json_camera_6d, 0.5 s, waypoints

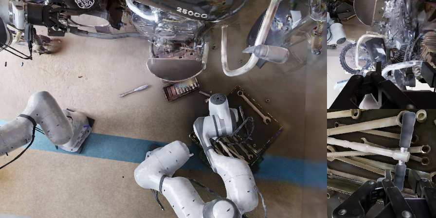R 309 127 1412, 22 50 84, -65 -57 50, 35. L -335 -339 992, 90 0 44, -7 -99 14, 68. Camera 1447, 0 -14 -99
{"right": {"position": [0.309, 0.127, 1.412], "rotation": [-0.732, 0.652, -0.198, -0.647, -0.572, 0.504], "gripper": 0.035}, "left": {"position": [-0.335, -0.339, 0.992], "rotation": [-0.430, 0.154, 0.890, -0.067, -0.988, 0.139], "gripper": 0.068}}

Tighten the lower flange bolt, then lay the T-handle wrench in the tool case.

{"right": {"position": [0.301, 0.098, 1.320], "rotation": [-0.732, 0.653, -0.196, -0.645, -0.570, 0.509], "gripper": 0.035}, "left": {"position": [-0.335, -0.339, 0.991], "rotation": [-0.429, 0.153, 0.890, -0.067, -0.988, 0.138], "gripper": 0.068}}
